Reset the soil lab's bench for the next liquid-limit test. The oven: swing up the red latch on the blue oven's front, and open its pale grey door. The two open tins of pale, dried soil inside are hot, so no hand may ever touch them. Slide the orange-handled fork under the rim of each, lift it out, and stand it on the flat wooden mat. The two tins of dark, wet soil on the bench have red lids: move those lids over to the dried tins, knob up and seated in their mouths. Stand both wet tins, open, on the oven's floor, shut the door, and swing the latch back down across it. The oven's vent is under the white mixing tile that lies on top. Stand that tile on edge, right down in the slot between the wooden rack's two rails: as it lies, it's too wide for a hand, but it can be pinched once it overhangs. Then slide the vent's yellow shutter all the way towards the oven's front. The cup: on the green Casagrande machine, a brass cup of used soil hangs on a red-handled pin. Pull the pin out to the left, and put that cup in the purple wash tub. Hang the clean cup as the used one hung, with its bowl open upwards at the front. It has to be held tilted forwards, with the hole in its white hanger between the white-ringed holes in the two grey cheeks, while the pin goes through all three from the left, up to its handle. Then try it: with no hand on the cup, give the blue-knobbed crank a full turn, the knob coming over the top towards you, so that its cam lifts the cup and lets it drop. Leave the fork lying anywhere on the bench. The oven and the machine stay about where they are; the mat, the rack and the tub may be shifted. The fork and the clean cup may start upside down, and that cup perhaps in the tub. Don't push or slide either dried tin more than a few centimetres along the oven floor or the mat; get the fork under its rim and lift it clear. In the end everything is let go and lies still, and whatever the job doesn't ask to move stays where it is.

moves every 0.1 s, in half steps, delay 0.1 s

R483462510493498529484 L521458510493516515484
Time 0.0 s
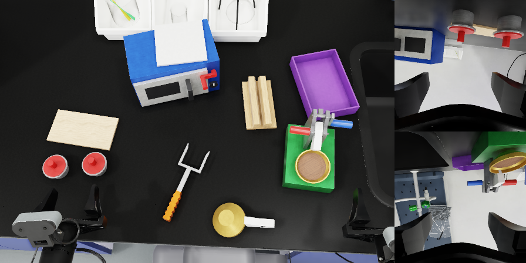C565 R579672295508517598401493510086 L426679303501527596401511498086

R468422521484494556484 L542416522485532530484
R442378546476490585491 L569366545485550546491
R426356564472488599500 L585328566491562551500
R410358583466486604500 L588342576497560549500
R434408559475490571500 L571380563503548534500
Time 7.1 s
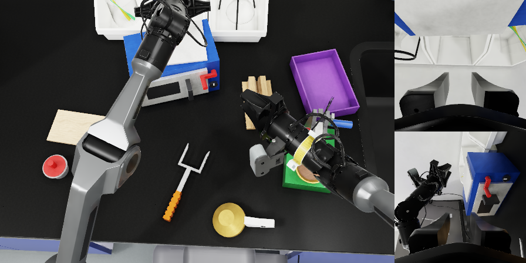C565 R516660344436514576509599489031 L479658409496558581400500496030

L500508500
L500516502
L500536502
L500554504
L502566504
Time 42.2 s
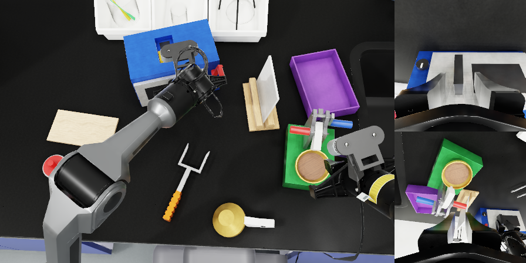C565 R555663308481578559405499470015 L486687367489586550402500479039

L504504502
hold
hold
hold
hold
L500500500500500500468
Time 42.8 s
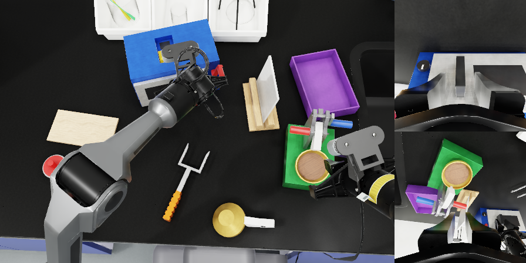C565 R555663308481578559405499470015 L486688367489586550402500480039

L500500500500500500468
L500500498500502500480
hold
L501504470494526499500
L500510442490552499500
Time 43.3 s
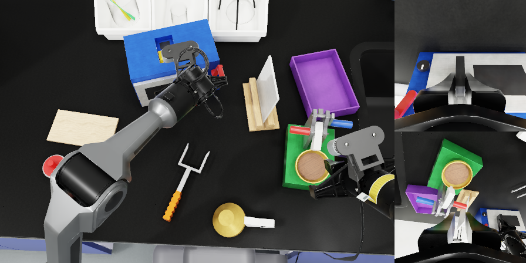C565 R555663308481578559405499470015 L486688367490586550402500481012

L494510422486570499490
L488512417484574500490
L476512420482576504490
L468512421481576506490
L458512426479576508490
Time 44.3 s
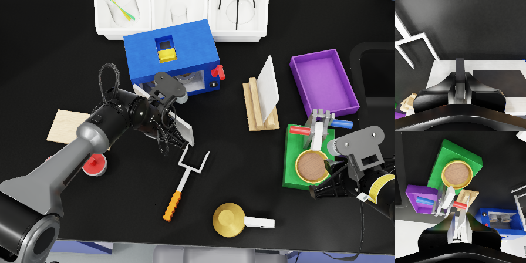C565 R555663308481578559405499470015 L472688339520595524428498569012

L412512461491582531490
L408512469495582533490
L406510483499582532490
L403510492501582534490
L416510501503572530490
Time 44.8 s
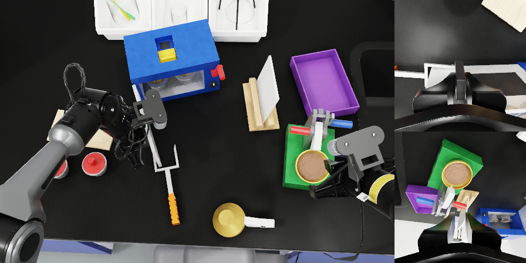C565 R555663308481578559405499470015 L454688333512598513474490596013

L428508507505562526490
L454508507502540516490
L474510503499522510490
L488510499498510504490
L494508499498506502490
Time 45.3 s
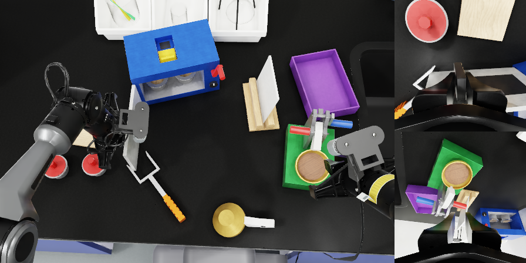C565 R555663308481578559405499470015 L444688334505599514504486599014

L494510499496506502490
L496510498496506502490
L496508498
L498508498
L500508498
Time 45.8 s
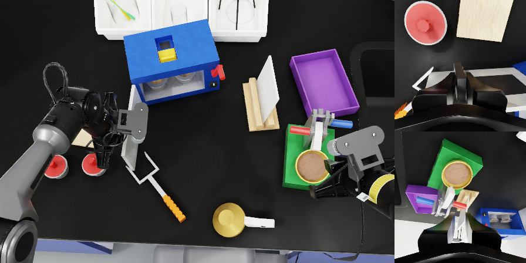C565 R555663308481578559405499470015 L443688334505599514506486599014

L500508498
L500506498
L500506498
L500506498
L502506498
L502506498
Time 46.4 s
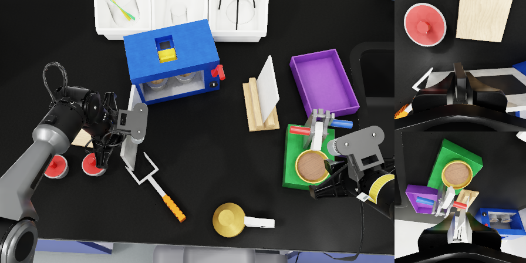C565 R555663308481578559405499470015 L443688334505599514508486599014

L502504498
L502504498
L502506498
L504504498
L504504498498496498527
L504504498498496498527
L504472500516496496521
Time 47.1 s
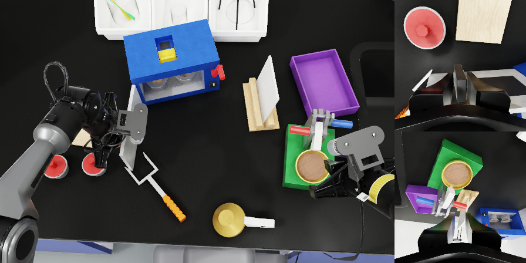C565 R555663308481578559405499470015 L442689334502599513510487599027

L512430503535496492500
L542406516542494482500
L573400529537492472500
L590428531512468457500
L598450532492444444500
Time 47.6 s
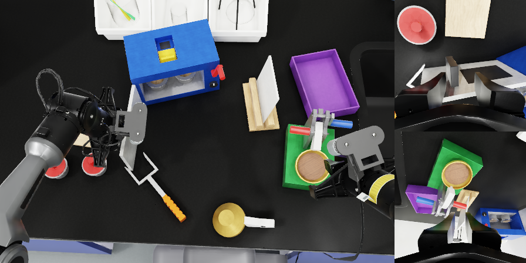C565 R555663308481578559405499470015 L445680336506596528508472596039

L589468525478428442500
L580482516470424443500
L565482511475440452500
L553478509484454461500
L539474506493472473500
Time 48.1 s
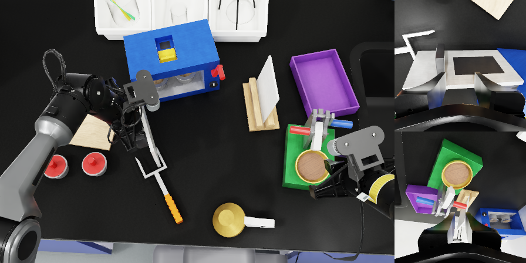C565 R555663308481578559405499470015 L456679340520596520464488592039

L531472505500482480500
L527472505502488484500
L525470506503492486500
L525470506503492486500
L524470504505492485500
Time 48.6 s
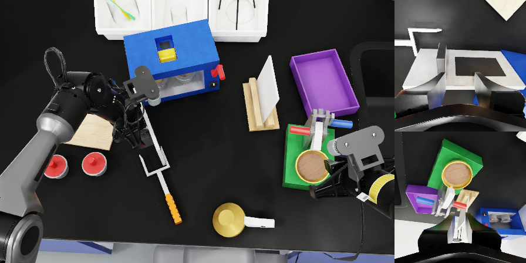C565 R555663308481578559405499470015 L458679340523596519457493590039

L521476504505494487500
L514482501503498492500
L506486503
L504490502
L500496500
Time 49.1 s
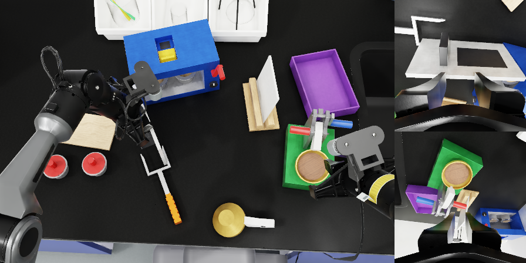C565 R555663308481578559405499470015 L461676341528594520453495588039

hold
hold
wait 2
L509506485500486500495
L517512468498474498495
L527520449496458498500
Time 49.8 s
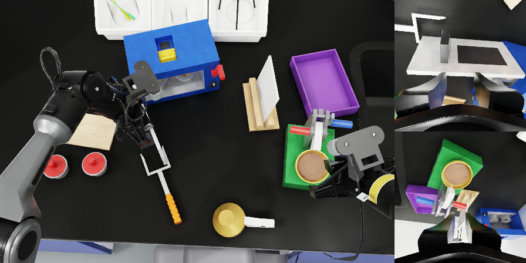C565 R555663308481578559405499470015 L462676340528593522451494587037

L528524441494450501500
L526526439496444500500
L520526442498442500500
L520528436496444500500
L521536430494444505500
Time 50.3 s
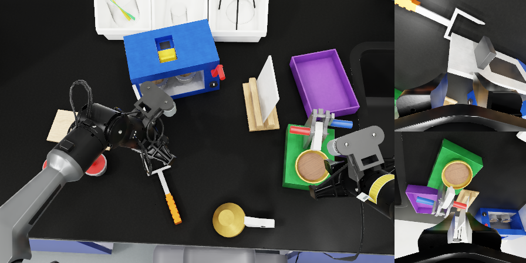C565 R555663308481578559405499470015 L469678327522593529424497565035

L517532432498444504500
L513534432500444504500
L507540427499450506500
L505538427499454508500
L497536428501458510500
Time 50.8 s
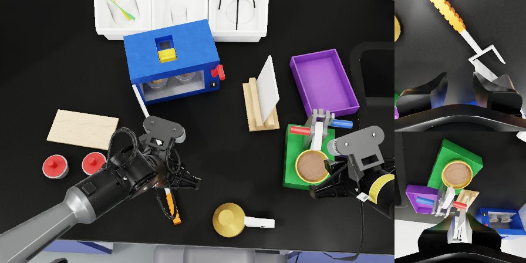C565 R555663308481578559405499470015 L476683311512594532406501533035

L487534431505458512500
L483556435501462514500
L484580437495466515500
L481606456487478515500
L481626474482490516500
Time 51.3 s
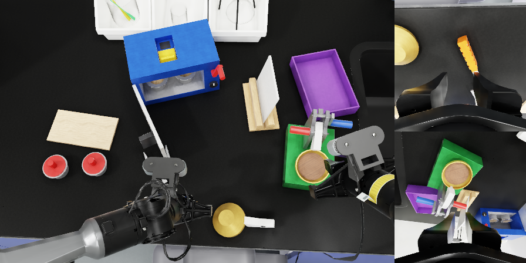C565 R555663308481578559405499470015 L478691295504595530400502506035

L483604510485498514500
L484578536489502513500
L483544566495504513500
L480534580497504514500
L479530589500504516500
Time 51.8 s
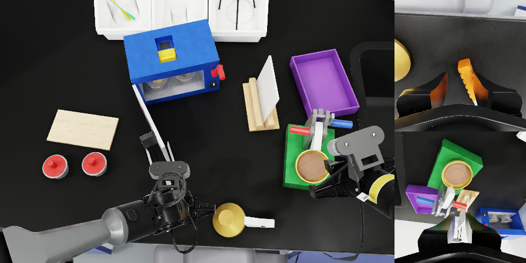C565 R555663308481578559405499470015 L480702297504597523400504502035

L475530595500506516500
L481518592501508514500
L485508594503508510500
L487506592501506510500
L487504590501504510500
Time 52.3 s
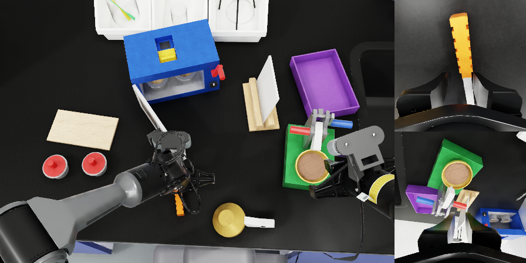C565 R555663308481578559405499470015 L479705315502597523400502503035

L487502588501504510500
L485500588501504510500
L483498592503502508500
L470496606505498508500
L462494604505496510500
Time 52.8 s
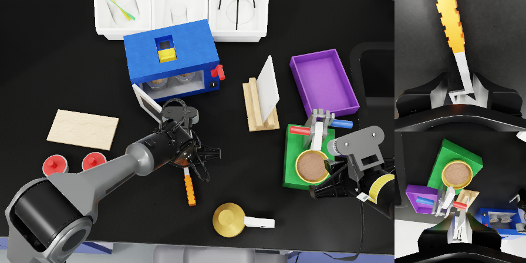C565 R555663308481578559405499470015 L483705329504598521400503504035

L467494594505502510500
L456492585509502511500
L446494578511502513500
L438460542518524516500
L439428514524548516500
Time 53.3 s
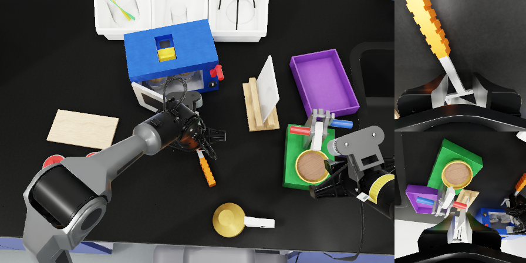C565 R555663308481578559405499470015 L487705336507598518400506502034

L437416494527582513500
L446410485529604509500
L459440468521618508500
L475470452513622507500
L481484452509616505500
